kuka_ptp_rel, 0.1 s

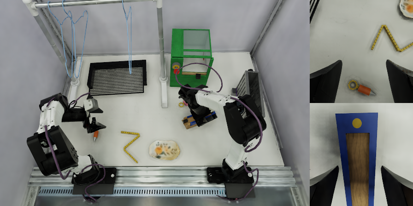R joints 30 102 64 -57 28 103, 278 -200 37, 15 -43 -89, -95 -32 0, 72. L joints 25 80 54 -75 60 102, 230 267 147, 26 -83 -49, -95 -31 1, 79. Camera -174 -13 980, 50 4 -87, 0 -100 -4

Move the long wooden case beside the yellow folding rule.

R: PTP_REL {A1 0.07, A2 -0.25, A3 -0.21, A4 0.17, A5 0.12, A6 0.08}
R: GRIP(71.0)
L: GRIP(79.9)
